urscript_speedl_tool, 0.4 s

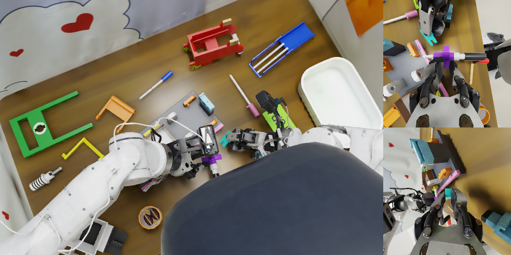R 104 953 182, -80 56 22, 57 82 -6, 13. L 29 937 119, 66 75 9, 22 -8 -97, 13. Camera 1030, 0 98 21, 100 0 0

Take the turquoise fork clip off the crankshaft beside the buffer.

speedl(in_tool([0.004, 0.027, -0.003, -0.29, 0.05, 0.64]), a=5) # right
rq_move(255) # right
speedl(in_tool([0.000, 0.000, 0.000, 0.00, 0.00, 0.00]), a=5) # left
rq_move(255) # left
